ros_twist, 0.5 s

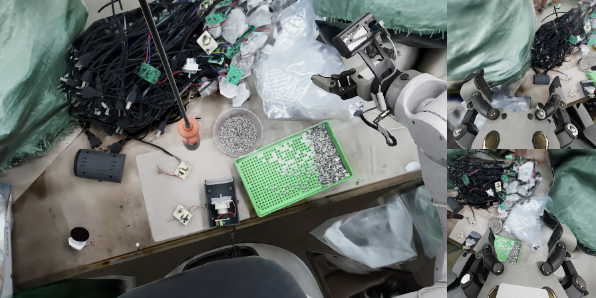R 440 -322 306, 73 30 -61, 39 -92 1, 114. L 462 333 339, 75 -28 -60, -37 -93 -4, 121. Camera 217 -43 1054, 16 -5 -99, -28 -96 0

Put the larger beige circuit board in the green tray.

right_twist: {linear: {x: -0.068, y: 0.067, z: -0.055}, angular: {x: -0.15, y: 0.11, z: 0.43}}
right_gripper: {position: 0.100}
left_twist: {linear: {x: -0.001, y: -0.040, z: -0.064}, angular: {x: 0.20, y: 0.14, z: -0.38}}
left_gripper: {position: 0.113}
